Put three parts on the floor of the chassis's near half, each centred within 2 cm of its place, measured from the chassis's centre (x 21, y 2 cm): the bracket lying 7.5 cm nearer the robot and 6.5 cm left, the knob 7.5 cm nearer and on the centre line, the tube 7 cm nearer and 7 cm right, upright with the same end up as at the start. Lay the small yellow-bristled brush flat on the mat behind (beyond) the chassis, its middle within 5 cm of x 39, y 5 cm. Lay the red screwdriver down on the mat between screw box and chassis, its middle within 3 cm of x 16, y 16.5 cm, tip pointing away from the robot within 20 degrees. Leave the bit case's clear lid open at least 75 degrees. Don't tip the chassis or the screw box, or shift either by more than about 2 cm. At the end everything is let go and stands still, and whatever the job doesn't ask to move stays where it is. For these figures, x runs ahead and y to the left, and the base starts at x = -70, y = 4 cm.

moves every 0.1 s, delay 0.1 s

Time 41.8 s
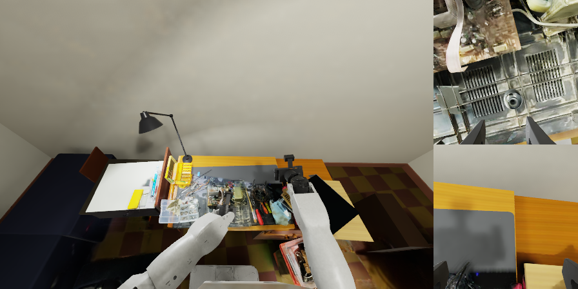C551 R594687358514563576598481498089e580653208 L511725310509595530597498476031e433650218 E500551

L461496487503510501500
L460499488503509500500e444476505
L460501488502509500500e445473508
L459500488502510500500e446470508
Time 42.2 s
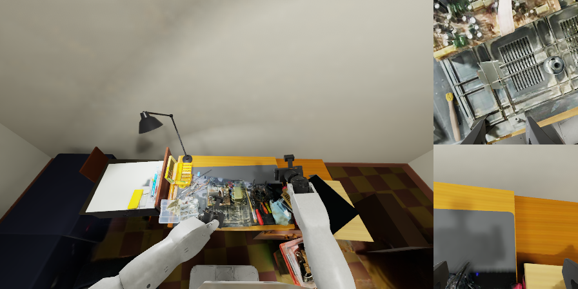C551 R594687358514563576598481498089e580653208 L498725304514594530593498463031e414643217 E500551

L453496497504508501500
L456497498504507501500
L472499497503505500500
L484507495501504500500
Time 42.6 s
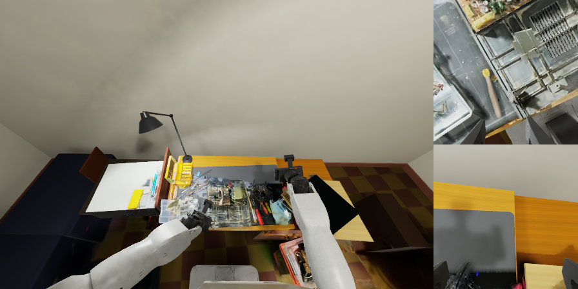C551 R594687358514563576598481498089e580653208 L482724301517593532588500453031e397633219 E500551

L494511496501503499500e492493508
L495513498e494494509
L490511502501501501500
L490505505
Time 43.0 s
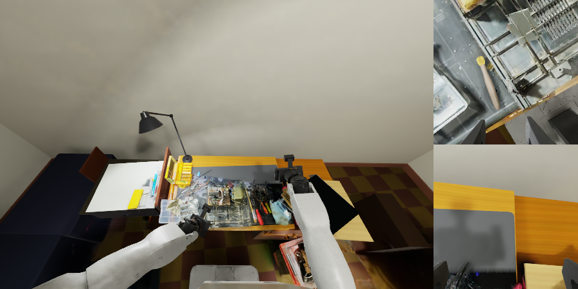C551 R594687358514563576598481498089e580653208 L482728298520593532586499448031e394630221 E500551

L494505504
L499506501
L499508500
L499508500
